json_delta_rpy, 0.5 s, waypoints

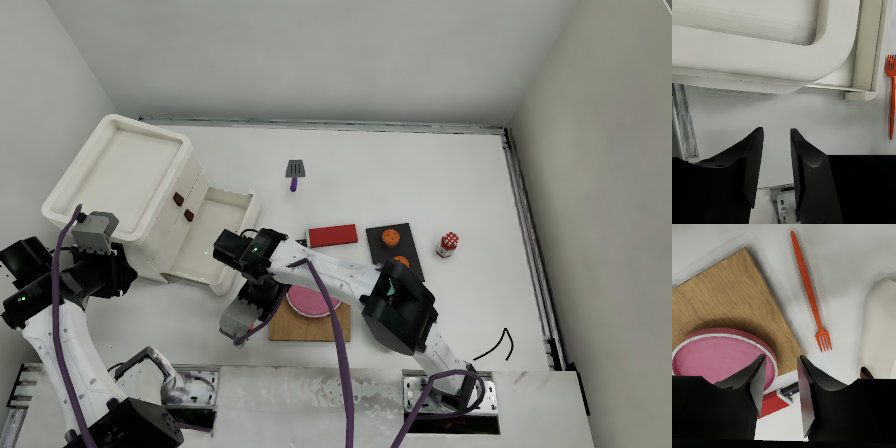R 191 95 98, -13 16 -98, 42 90 9, 28. L 200 383 186, 70 -12 -70, -12 -99 5, 25. Camera -89 -42 963, 47 0 -88, 3 -100 2

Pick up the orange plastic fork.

{"right": {"position": {"x": -11.7, "y": 34.2, "z": -24.4}, "rotation": {"roll": -10.0, "pitch": -6.4, "yaw": 18.3}, "grip": 0.40}, "left": {"position": {"x": 11.5, "y": 5.7, "z": 19.6}, "rotation": {"roll": 1.8, "pitch": -4.9, "yaw": -2.1}}}
